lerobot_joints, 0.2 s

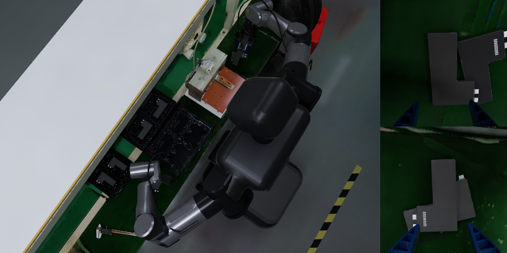R joints -21 -67 20 -51 91 -78 -39, 277 -509 56, -6 25 -97, 97 23 0, 50. L joints -43 76 -70 -107 -116 -62 27, 284 363 54, -2 11 -99, -25 96 11, 49. Camera 139 212 1341, 9 -14 -99, -82 -57 0
{"right_j1.pos": -21.5, "right_j2.pos": -67.3, "right_j3.pos": 20.3, "right_j4.pos": -51.0, "right_j5.pos": 91.4, "right_j6.pos": -78.0, "right_j7.pos": -39.2, "right_grip.pos": 50, "left_j1.pos": -43.0, "left_j2.pos": 76.0, "left_j3.pos": -70.3, "left_j4.pos": -106.8, "left_j5.pos": -116.3, "left_j6.pos": -62.4, "left_j7.pos": 26.6, "left_grip.pos": 48}

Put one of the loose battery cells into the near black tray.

{"right_j1.pos": -21.5, "right_j2.pos": -67.3, "right_j3.pos": 20.3, "right_j4.pos": -51.0, "right_j5.pos": 91.4, "right_j6.pos": -78.0, "right_j7.pos": -39.2, "right_grip.pos": 49, "left_j1.pos": -42.3, "left_j2.pos": 75.9, "left_j3.pos": -70.4, "left_j4.pos": -106.9, "left_j5.pos": -117.1, "left_j6.pos": -61.4, "left_j7.pos": 26.2, "left_grip.pos": 40}
